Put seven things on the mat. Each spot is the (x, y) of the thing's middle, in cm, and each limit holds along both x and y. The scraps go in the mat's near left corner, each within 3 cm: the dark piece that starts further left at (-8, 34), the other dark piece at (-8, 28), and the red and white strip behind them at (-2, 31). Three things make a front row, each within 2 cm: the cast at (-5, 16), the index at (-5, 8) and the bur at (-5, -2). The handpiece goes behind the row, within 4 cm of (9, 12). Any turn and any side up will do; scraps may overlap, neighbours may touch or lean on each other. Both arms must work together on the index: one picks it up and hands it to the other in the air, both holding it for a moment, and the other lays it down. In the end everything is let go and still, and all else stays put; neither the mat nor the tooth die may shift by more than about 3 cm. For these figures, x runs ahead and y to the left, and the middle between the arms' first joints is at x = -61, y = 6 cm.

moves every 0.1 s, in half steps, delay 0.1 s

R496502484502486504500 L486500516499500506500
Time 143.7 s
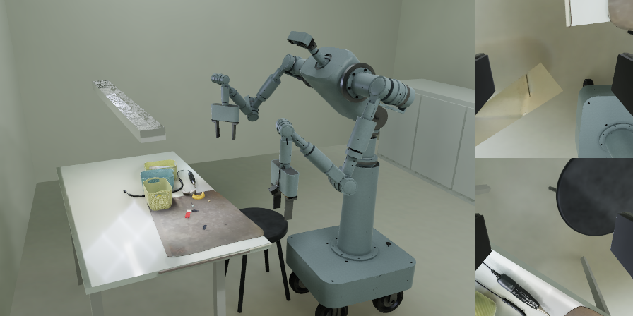C520 R485670802501600500592499460087e522649854 L545680602498600500465499594088e607660622

R495508470505472506500 L472502525495502511500
R486512445509450509500e480492466 L449504550494504517500
R480514424511432513500e470484459 L429504570490504523500
R480516410512426517500 L422504581489506527500
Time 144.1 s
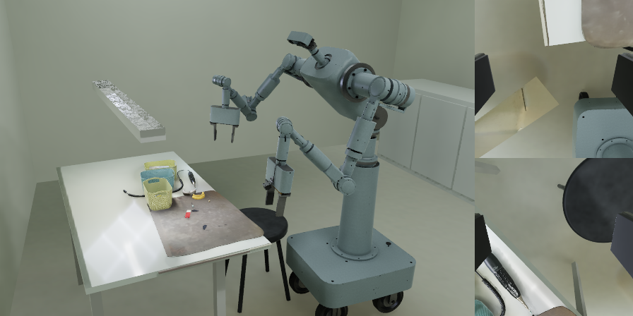C520 R482671792493600504599508489087e518647850 L535680611487599497467499594088e607661628

R478518408514420519500 L419504585491506529500
R478518408516420516500 L419506587491506529500
R478516408516422516500 L419506587489506527500
R478518406514422517500 L419508587489506527500
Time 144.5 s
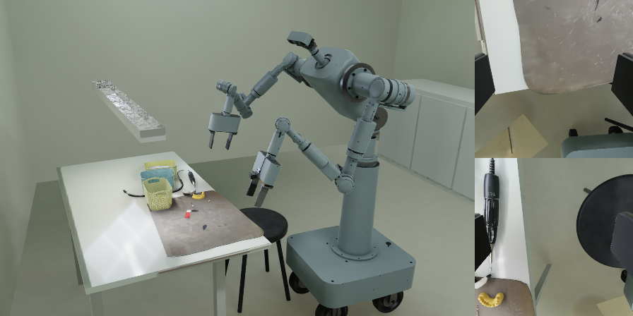C520 R476675771475597504585520549087e511642842 L516679630463592491470498595088e610665638

R476520408514422519500 L419506585489504529500
R478520410516422518500e470466479 L426508582489504527500
R478518410516422516500e472466481 L430508578488506523500e502502498
R477518412516422516500 L449508554492504517500e494498481
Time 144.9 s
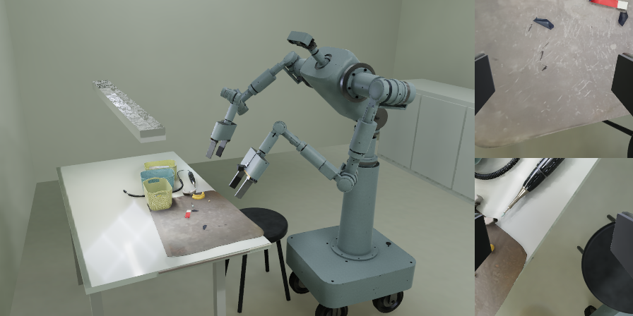C520 R470678749461592494537522590087e505635836 L498679650443581486473497596088e612667646

R477520412514424517500 L469506529493504511500
R476520410514424519500 L487506509494502505500
R477522412516422518500 L498506496
R477522416514428517500 L500504496e493496477
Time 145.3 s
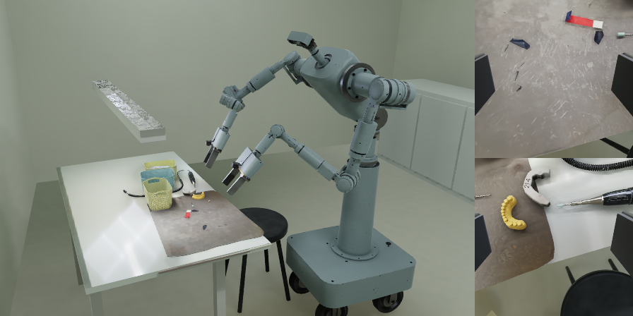C520 R464681727455586476474513596087e501630831 L492679656436575485475498597088e611667644

R478520424514434515500 L502504496e491494473
R484516447511452509500 L499504492
R489512469507472505500 L499504494
R495508488504486502500 L502502496
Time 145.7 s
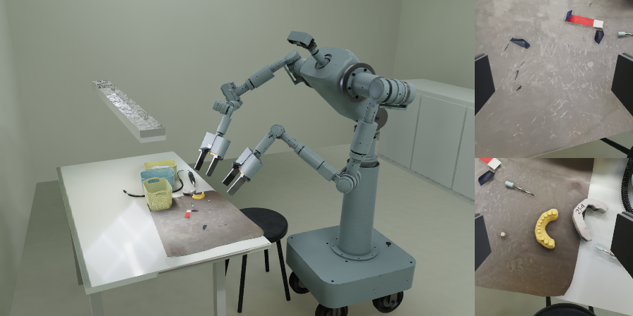C520 R461684711459584464434501575087e498625827 L492679656436575484474498597088e611666641

R500506504
R501506506
R501506506
R501506506
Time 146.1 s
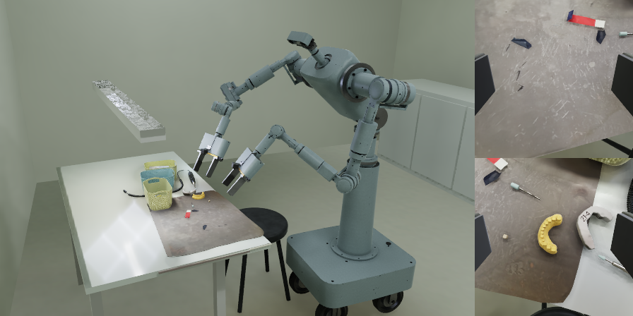C520 R460684710460584463431500573087e497625826 L492679656436575484474499597088e611666641

R500504504
hold
hold
L487510489500488500477
L473520477500478500477
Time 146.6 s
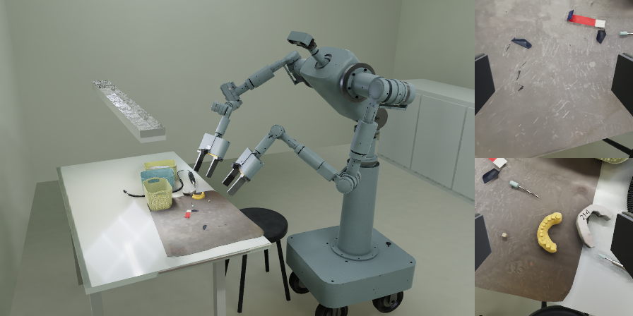C520 R460684710461584463431500573087e497625826 L491680655437576483473499596080e610666642

L455534458500462500492
L440544442500448500500
L429552437500442500500e414454527
L424554432500438500500e394434521
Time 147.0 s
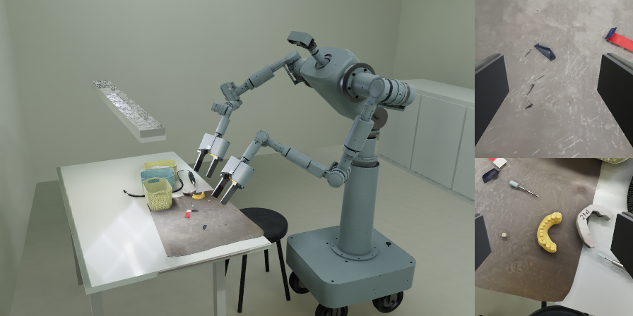C520 R460684710461584463431500573087e497625826 L481689645446576463443499582066e601661649

L435546440498448498500
L449542457498460500500
L469534475498478500500
L487528489500492498500e472476487
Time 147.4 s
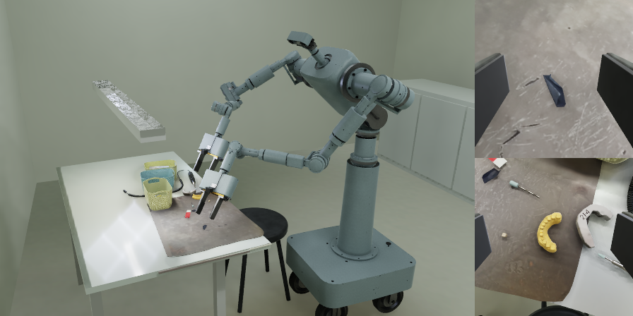C520 R460684710461584463431500573087e497625826 L469700633462575446418500557066e583649653

L494522497e486488481
L497514494
L500506498
hold
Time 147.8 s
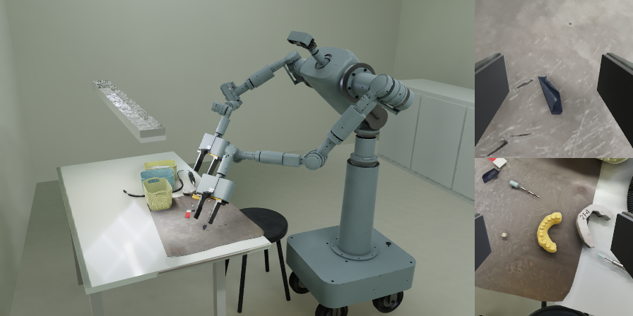C520 R460684710461584463431500573087e497625826 L467704633464576446416500555066e580646652

hold
hold
L500514500500498502465
L502528498500498502465
L502528498500500500482
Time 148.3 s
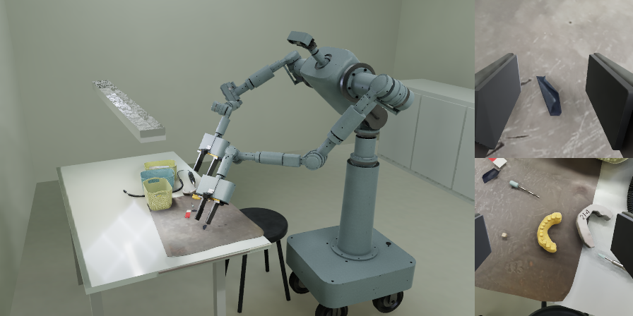C520 R460684710461584463431500573087e497625826 L467706632464576445416499554042e580646652

L502526500
L502520500
L500512500e495496486
L500506500500500500476e492494485
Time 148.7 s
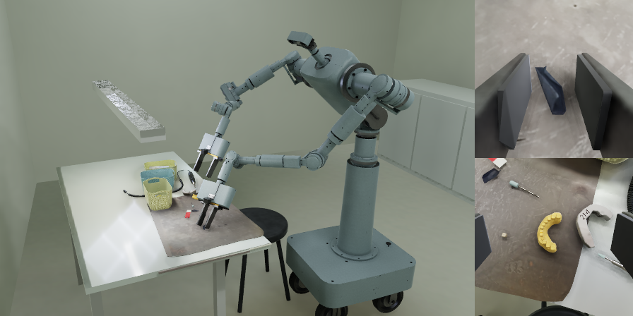C520 R460684710461584463431500573087e497625826 L468711632464576445416499554032e580646652

L498502498498500500476
L500504500500500500493
L500502500500500500495
L500502500500500500495
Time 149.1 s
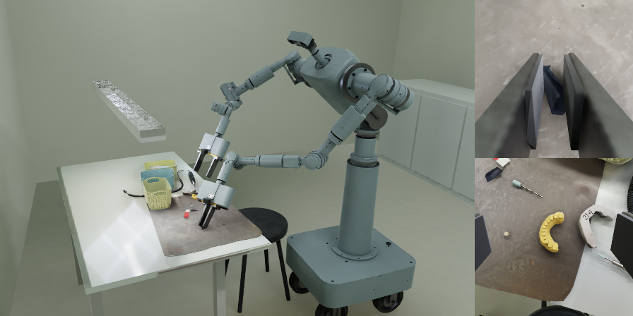C520 R460684710461584463431500573087e497625826 L467711632464575444416500554014e579646650

L500502502500500500495
L500480500
L500458500
L500454500
L500456500
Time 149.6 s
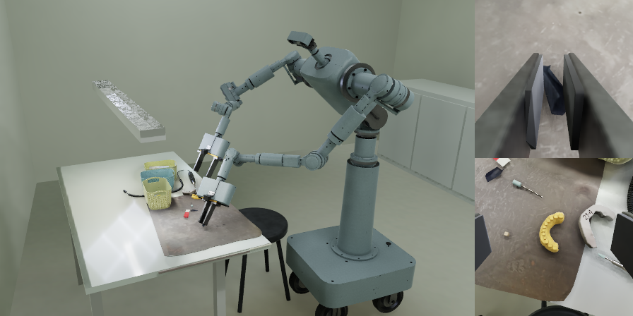C520 R460684710461584463431500573087e497625826 L467706633464575445416499554014e579646650

L500476500
L498496500
hold
hold
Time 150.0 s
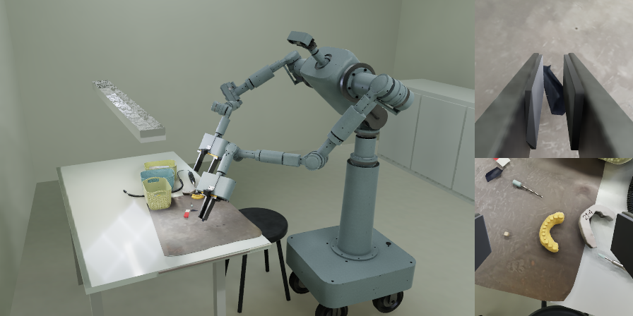C520 R460684710461584463431500573087e497625826 L467702632464575445416499554014e579646649

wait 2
L524498497
L546496495
L581498489
L613496484
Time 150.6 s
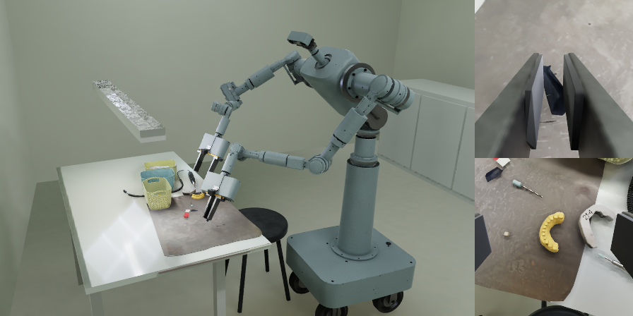C520 R460684710461584463431500573087e497625826 L475701631464575445416499554014e586651647

L629496484
L635496484
L619516485
L599532487
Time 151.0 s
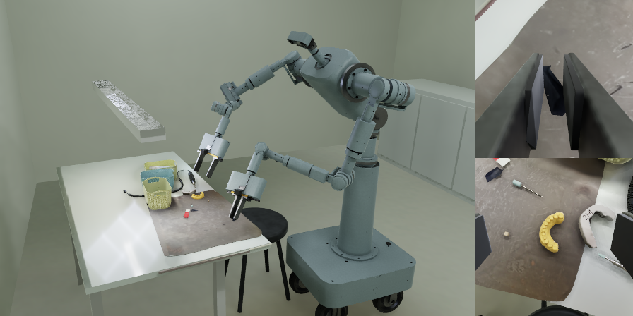C520 R460684710461584463431500573087e497625826 L501699627464575445416499554014e607664641

L561542491
L528550497e533508484
L512538499e515504488
L504524498
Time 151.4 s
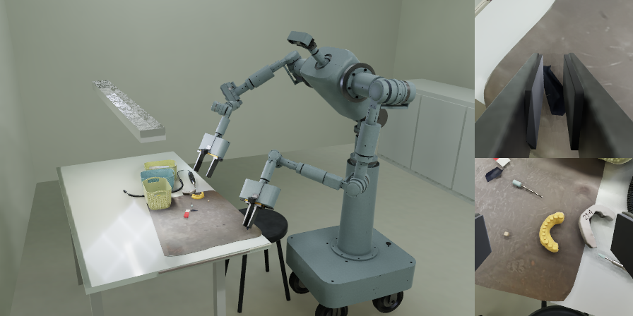C520 R460684710461584463431500573087e497625826 L513708626464575445416499554014e619669638

L502514500500500500515
L500506500500500500515
L500502500500500500505
hold
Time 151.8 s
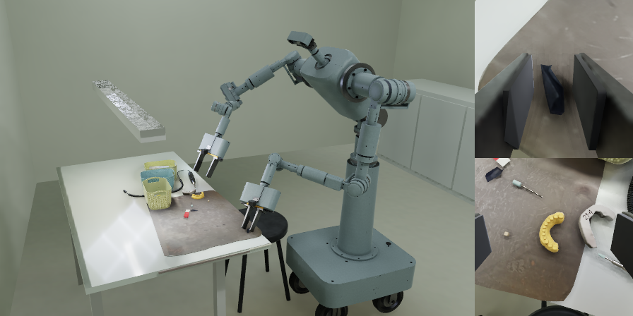C520 R460684710461584463431500573087e497625826 L513711626464575445416500554028e620669637

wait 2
L500478500
L500456500
L483444512502506500536
L468440521502514500536
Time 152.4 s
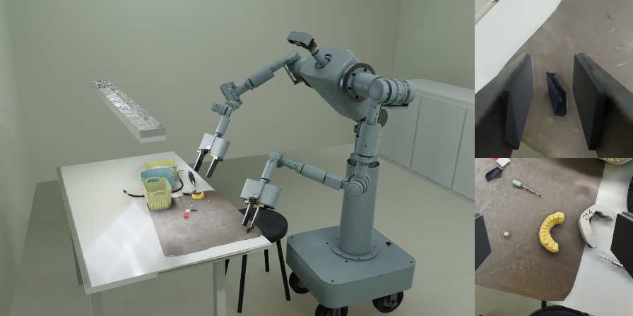C520 R460684710461584463431500573087e497625826 L513705626464576445416500554037e618668637

L436462545502528498518
L410488566502540496500
L397496573502546496500
L391496576502548496500
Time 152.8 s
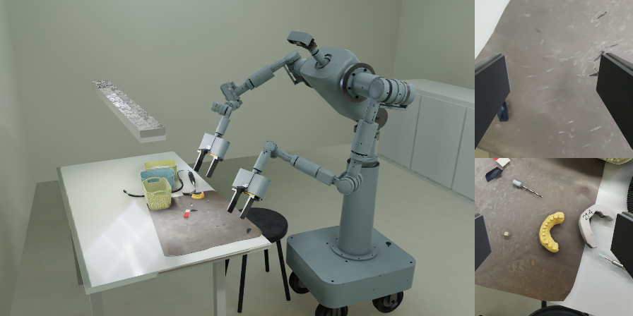C520 R460684710461584463431500573087e497625826 L498699637454577457432500573065e609665636

L390494578502548496500
L388496578504550496500e435466513
L389494576504548498500e436462521
L394496578504546498500
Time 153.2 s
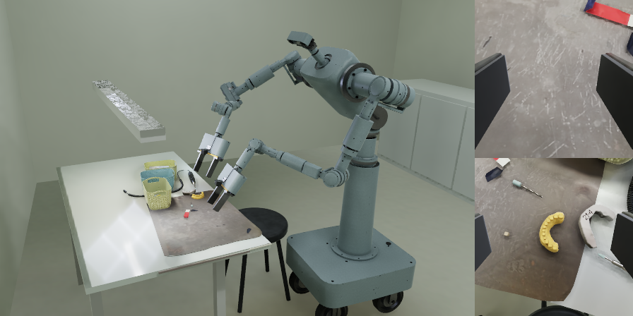C520 R460684710461584463431500573087e497625826 L473699656444580479465500594065e595657637

L406500566502542496500
L417500553500534496500
L449512534500520498500e465472528
L478526516502510500500
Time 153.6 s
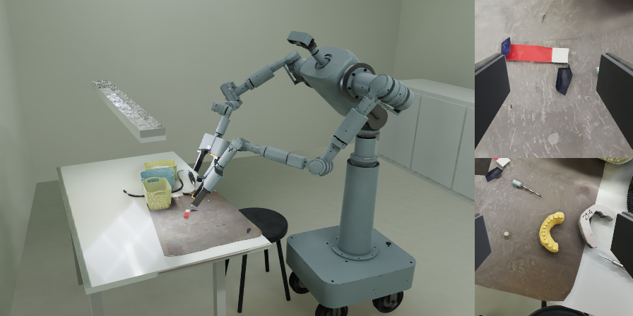C520 R460684710461584463431500573087e497625826 L454700670442581497494500600065e582647640

L491524507
L498518502
L500510500
hold
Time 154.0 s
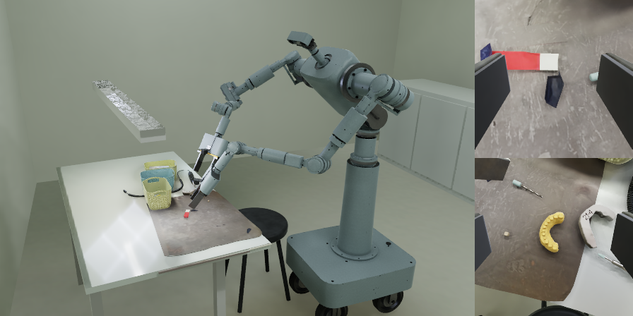C520 R460684710461584463431500573087e497625826 L452704671442581499497499600065e580646642

hold
hold
L496514500500500500466
L492530501498500500466
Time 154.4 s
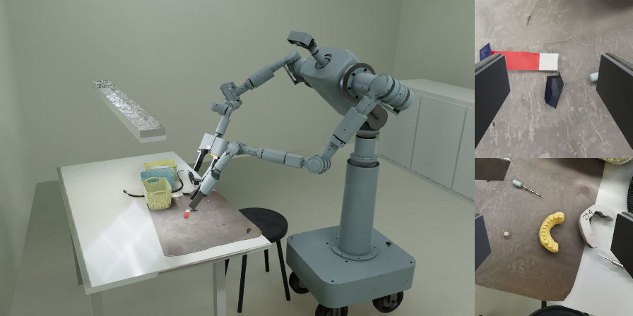C520 R460684710461584463431500573087e497625826 L452705671442581499497499600056e580646642

L494532501498500498484
L498526502
L500520502
L500514500
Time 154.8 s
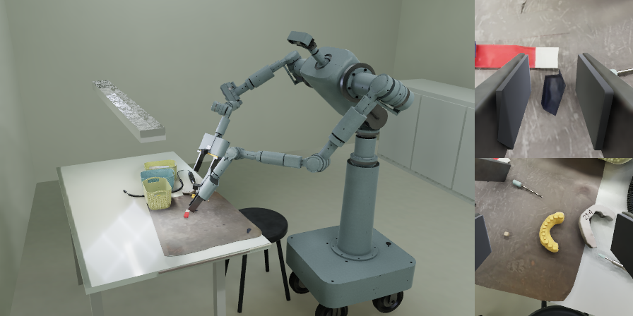C520 R460684710461584463431500573087e497625826 L451711671442582499497500600033e580646645

L500508500500500500477
L500506500500500500477
L500502500500500500493
L502500500500500500494
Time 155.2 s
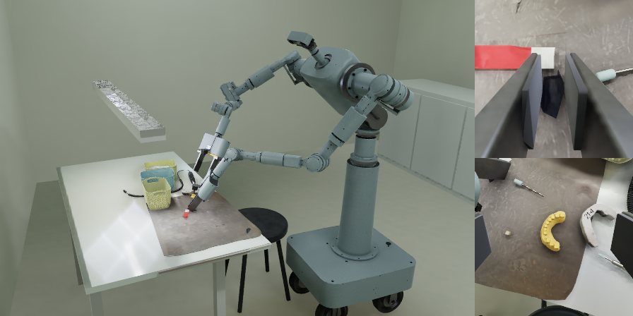C520 R460684710461584463431500573087e497625826 L450711672441581499498500600016e579646645

L502502500500500500494
L502502500500500500494
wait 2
L500480500
L500458500
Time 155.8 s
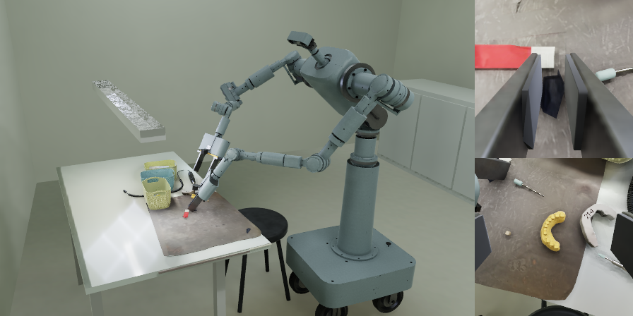C520 R460684710461584463431500573087e497625826 L451711672442581499498500600016e580646645

L498452500
L498454500
L498474500
L498492502
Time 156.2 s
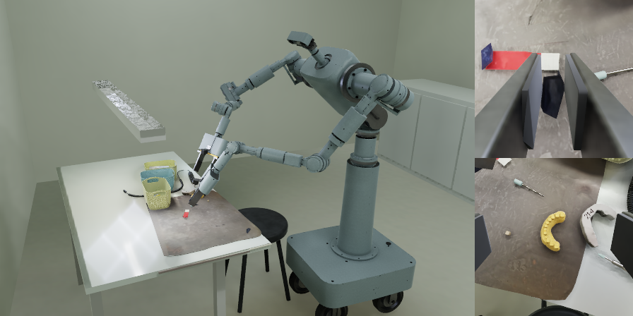C520 R460684710461584463431500573087e497625826 L452703671442582498497500600016e580646644

hold
hold
L519498488
L538496478
L574496462
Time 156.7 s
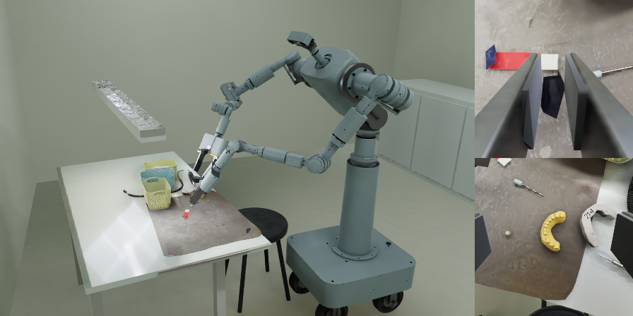C520 R460684710461584463431500573087e497625826 L454702670442581499497499600016e583649643

L603494447
L614496440
L620496437e613558466
L624496437e616550474
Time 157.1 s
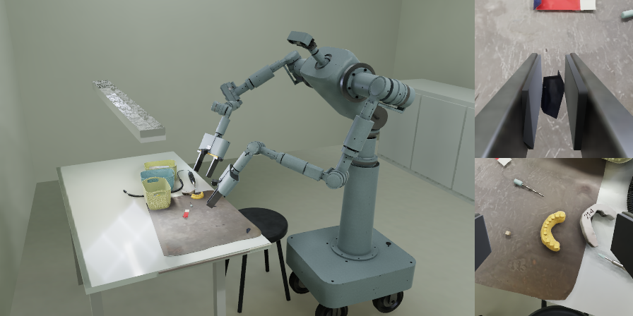C520 R460684710461584463431500573087e497625826 L476700658442581499497500600016e601660633

L624496437
L609514442
L591530452
L559544472
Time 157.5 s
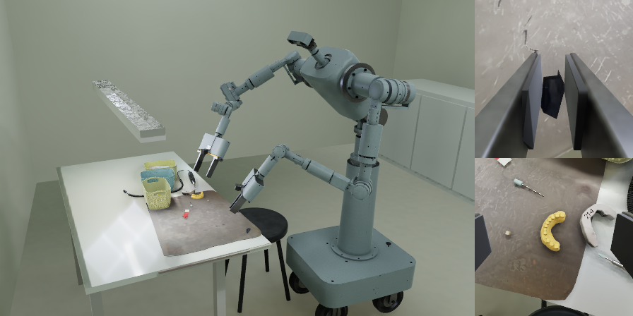C520 R460684710461584463431500573087e497625826 L497700647442581499497500600016e622667626

L529550487
L512536495
L504524500
L500512500500500500515
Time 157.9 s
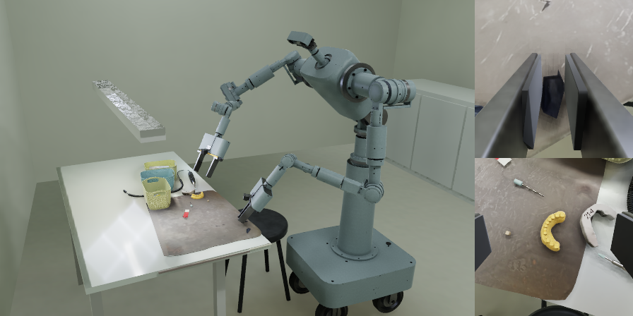C520 R460684710461584463431500573087e497625826 L506709643442582499497499600016e633669624

L500506500500500500515
L500502500500500500505
hold
hold
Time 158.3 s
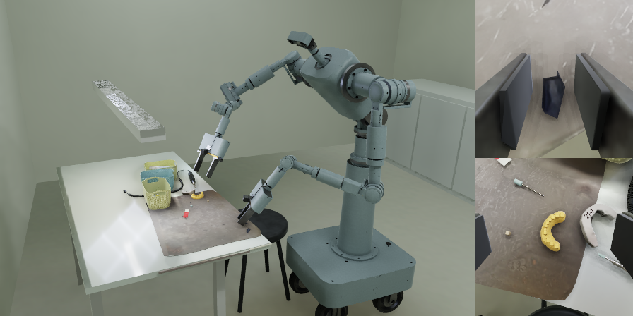C520 R460684710461584463431500573087e497625826 L506711643442582499497499600031e633669624

hold
R494506479496492502476 L500476500
R487512457494482503476 L500452500
R478524426494468503492 L510436485500504500515
R471532396492458505500 L523430467500506498515
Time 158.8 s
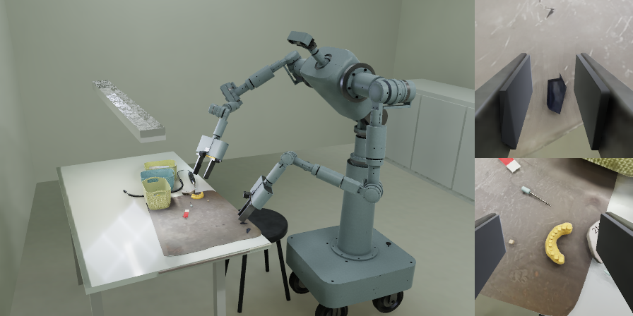C520 R458687703464583457424500565065e498625823 L507704642443582499498499600036e633668621

R468540387490454505500 L549448432499512492500
R467540377488450505500 L572466404499518490500
R470538391490456503500 L575474395499516490500
R476538404492464503500 L572478402499514488500
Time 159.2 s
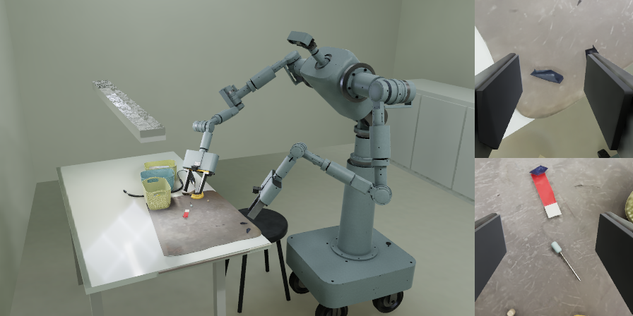C520 R451696679480578441405499531065e501625806 L519695627448585505508499600046e637663607

R487534437494478501500 L553484428497510492500
R497536470496492498500 L533488452498506496500e527482471
R501528486 L516496480e511494493
R504518496 L502498496
